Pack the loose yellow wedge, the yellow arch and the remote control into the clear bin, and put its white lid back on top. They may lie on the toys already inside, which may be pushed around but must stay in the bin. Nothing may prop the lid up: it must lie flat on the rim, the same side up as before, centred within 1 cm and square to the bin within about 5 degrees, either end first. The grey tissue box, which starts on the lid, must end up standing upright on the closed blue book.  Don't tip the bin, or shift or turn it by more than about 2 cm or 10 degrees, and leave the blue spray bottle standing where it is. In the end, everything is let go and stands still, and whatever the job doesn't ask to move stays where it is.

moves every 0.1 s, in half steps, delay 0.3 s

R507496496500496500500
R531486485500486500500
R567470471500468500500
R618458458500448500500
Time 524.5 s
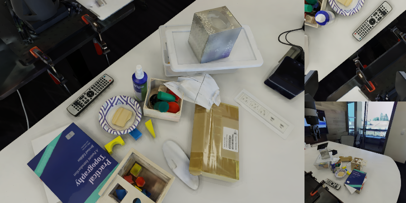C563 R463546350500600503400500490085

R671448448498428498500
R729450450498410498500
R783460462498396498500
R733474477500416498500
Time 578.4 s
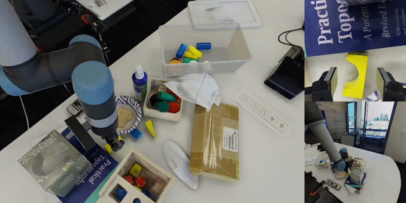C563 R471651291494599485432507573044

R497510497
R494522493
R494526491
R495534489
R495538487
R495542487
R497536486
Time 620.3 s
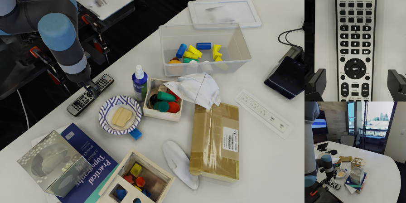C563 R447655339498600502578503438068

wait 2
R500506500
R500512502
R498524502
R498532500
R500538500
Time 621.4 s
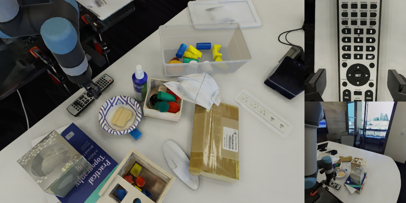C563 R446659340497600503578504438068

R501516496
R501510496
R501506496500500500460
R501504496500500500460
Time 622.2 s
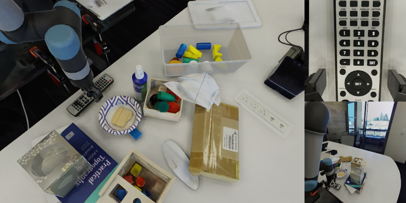C563 R446664340497600503578504438059

R500500500500500500460
R500500500500500500460
hold
hold
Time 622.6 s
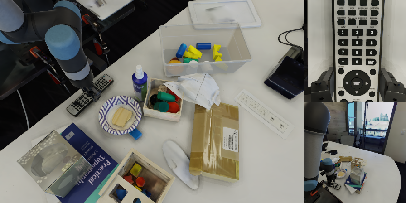C563 R446663340497600502578503438046

hold
R500486500
R500474500
R500464500
R500456502
R500452502
R500452502
R498462502
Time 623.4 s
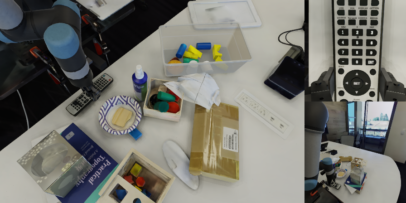C563 R446661339497600502578503438046

R499474504
R499484504
R499490504
R499494504
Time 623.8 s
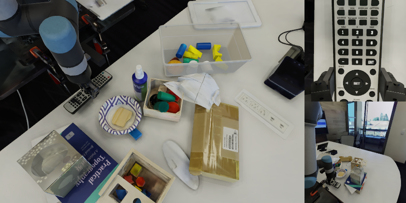C563 R446656339497600502578503438046

R499496504
hold
hold
hold
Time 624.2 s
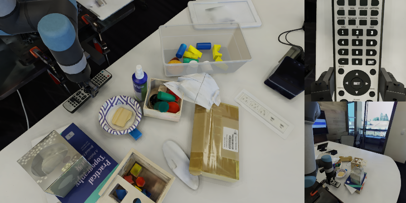C563 R446655340497600502578503438046

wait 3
R501498496
R505486493500502500490
R509470486500506500490
R516448478500510500490
R523426472500512500490
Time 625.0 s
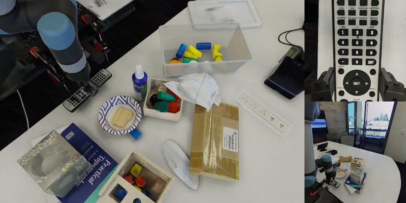C563 R446654340497600502578504438046

R528402471500516500490
R531382475498518500490
R533362482498520500490
R534348495498522500490
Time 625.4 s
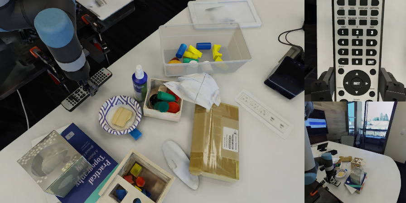C563 R448648338497600503575504434046

R530340508500522498490
R527338521500522498490
R521342532500520498490
R517352541500520500490
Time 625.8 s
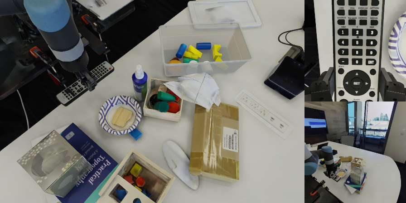C563 R451632336497600503569504428046

R512368544500516500490
R509390543498514500490
R507418533498510500490
R505446523498506500490
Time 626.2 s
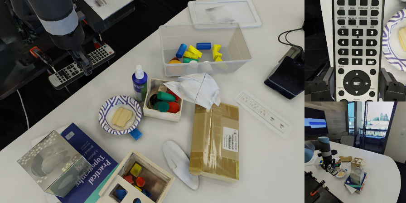C563 R453613340498600503563504422046

R505468513
R503482505
R504490501
R503494497
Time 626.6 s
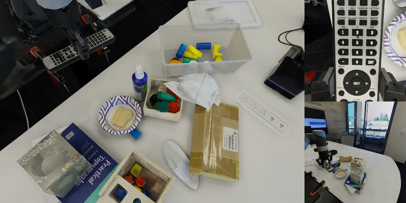C563 R454604344498600503560504420046

R503494497
R503496497
R503496497
hold
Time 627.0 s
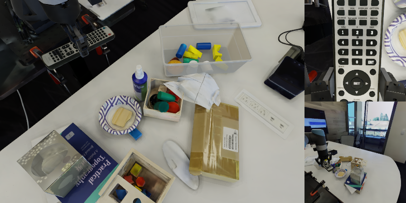C563 R454603345497600503559504420046

hold
hold
hold
R502502500
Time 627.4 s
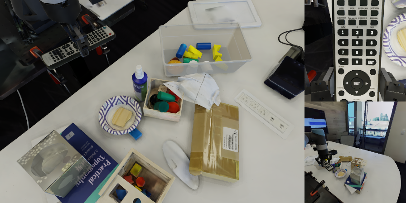C563 R454603344498600502560503420046

R512500497500504500490
R527498492500506500490
R548496485500510500490
R571494480500514498490
R598494478500518498490
R622496479500520498490
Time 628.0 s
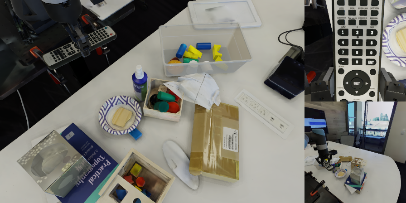C563 R456603344497600503558504419046

R646498484500524498490
R668504492500526500490
R689512503500528500490
R707520520500530500490
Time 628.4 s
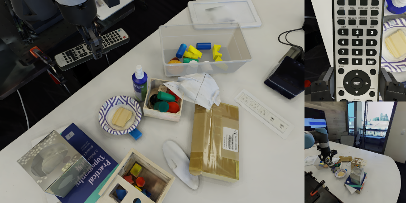C563 R468602341498600503552503415046

R719530538500532498490
R728540560500532498490
R733550582500532498490
R733560602500532500490
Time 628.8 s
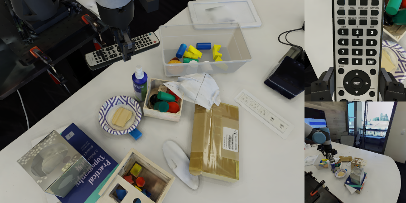C563 R491603342498600503541503409046

R677548586500524500490
R669554600500524500490
R662560614500524500490
R666566631500524500490
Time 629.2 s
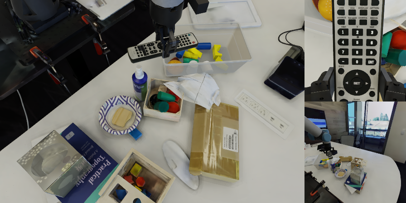C563 R518609351499600503529503404046

R663572646502526500490
R650574651502524500490
R631572647502522500490
R607564634502518500490
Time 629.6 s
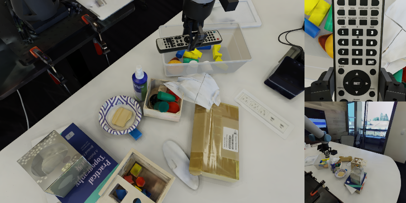C563 R538615365499600503519503402046

R584554613500516500490
R559540583500510500490
R536528553500508500490
R521518530
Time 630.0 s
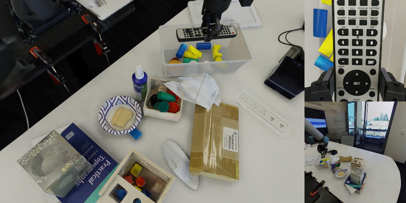C563 R553623382500600503511503401046

R510510516
R506506507
R503504503
hold
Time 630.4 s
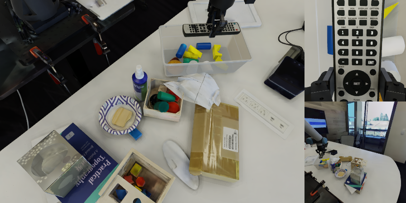C563 R557626388500600503507503400046

hold
R504554499
R504650499
R500696500
R498674500
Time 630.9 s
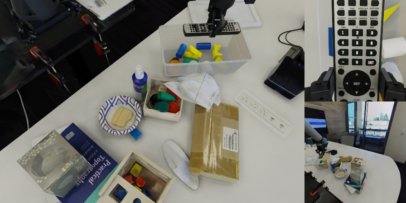C563 R558627388500600503507503400046

R494624501
R492572502
R494536501
R494518501
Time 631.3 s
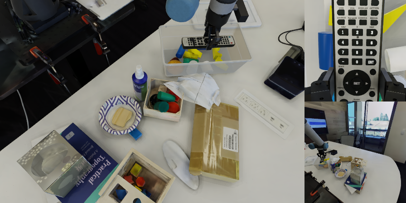C563 R559647388500600503507503400046

R494508501
R494504501
R496502501
hold
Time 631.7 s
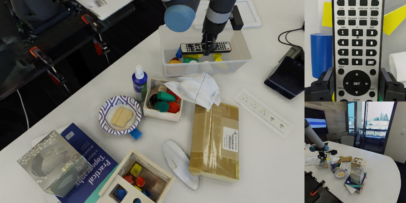C563 R558652388500600503507503400046

hold
R500506498
R500514498
R500514498500500500514
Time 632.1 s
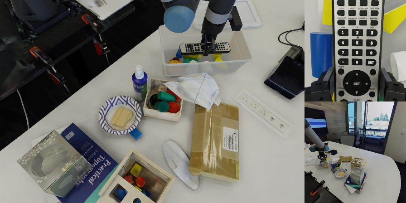C563 R558652388500600503507503400046

R500510498500500500512
R502506498500500500512
R502502498500500500512
R502500498500500500512
hold
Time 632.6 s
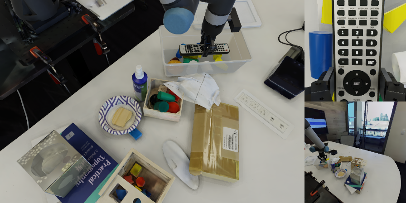C563 R558654389500600503507503400046

hold
hold
hold
hold
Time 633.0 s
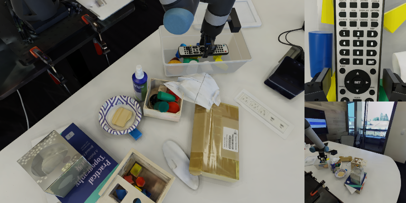C563 R557654389500600503507504400058

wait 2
R500488500
R500476500
R500466500
R502454500
R500450500
R500448502500500500482
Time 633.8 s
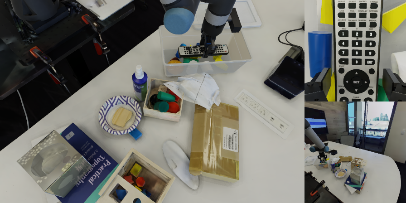C563 R558653388499600504507504400058

R500450502500500500482
R498462502500500500482
R498472502
R498482502500500498490
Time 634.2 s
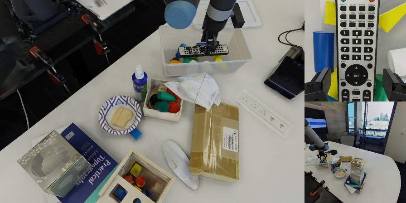C563 R558647388499600504507504400058

R498488502
R498492502
R498494502
hold
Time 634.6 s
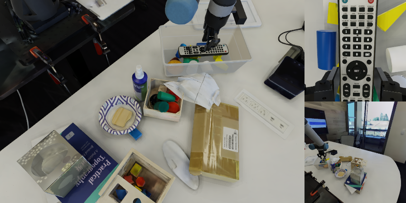C563 R558645388499600504507504400040

hold
hold
hold
R521470504498500500500
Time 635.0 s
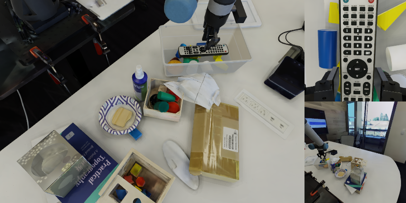C563 R558644388500600503507503400040

R554410513494500501500
R569376517492498500500
R563390517494498499500
R544418513
R526452507
R515474503
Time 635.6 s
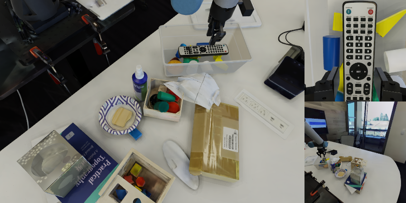C563 R563634390500600501507501400040

R508486500
R506492501
R504496501
hold
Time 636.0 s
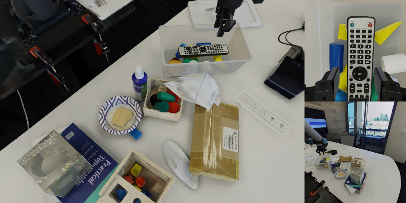C563 R566629391500600501508501400040

hold
hold
hold
hold
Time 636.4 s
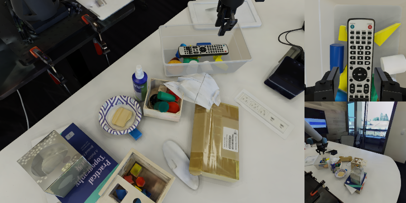C563 R567628391500600500508500400040

R514504515
R554504560
R603506625
R645508695
R624508673
R627512712500498502500
R611512717
